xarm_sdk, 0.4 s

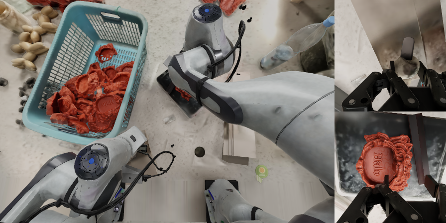R 599 -114 172, 0 0 -100, 70 71 0, 66. L 257 129 172, 0 0 -100, 6 100 0, 44. Camera 313 -30 789, 16 2 -99, 0 -100 -2
right.set_servo_cartesian([598.5, -114.3, 171.9, -180.0, -0.1, 135.5])
right.set_gripper_position(630)
left.set_servo_cartesian([256.9, 129.1, 171.7, -179.8, 0.1, 176.7])
left.set_gripper_position(423)

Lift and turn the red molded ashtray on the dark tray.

right.set_servo_cartesian([595.6, -112.3, 116.0, -180.1, -0.2, 136.0])
right.set_gripper_position(631)
left.set_gripper_position(35)
